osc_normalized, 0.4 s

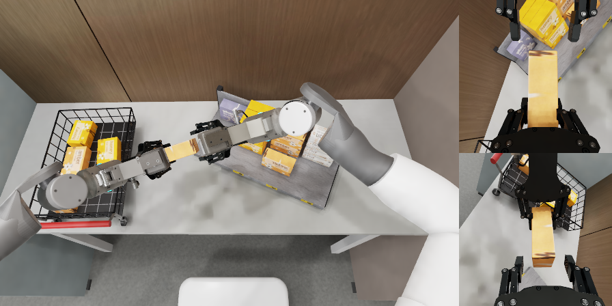R 458 65 295, 10 80 -59, 79 29 54, 57. L 457 151 253, 60 -54 -60, -79 -30 -53, 33. Camera 139 -25 879, 45 3 -89, 0 -100 -3

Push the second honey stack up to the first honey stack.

[0.052, 0.196, -0.165, -0.004, 0.031, 0.017, -0.59, -0.001, 0.002, -0.001, 0.000, 0.000, 0.000, 1.00]
